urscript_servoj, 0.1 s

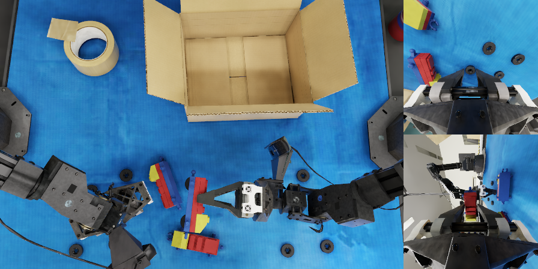R joints 30 20 42 37 -66 73, -135 -6 139, 6 100 -2, 1 -2 -100, 31. L joints -28 13 30 0 47 33, -157 167 15, 1 1 -100, -49 87 0, 27. Camera -162 14 789, 21 -2 -98, 2 -100 2
servoj([0.5207, 0.3565, 0.7367, 0.6454, -1.1563, 1.2818]) # right
rq_move(116) # right
servoj([-0.4801, 0.2269, 0.5267, 0.0070, 0.8241, 0.5711]) # left
rq_move(133) # left

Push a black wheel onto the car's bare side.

rq_move(180) # right
servoj([-0.4747, 0.1266, 0.4593, 0.0069, 0.9819, 0.5765]) # left
rq_move(183) # left
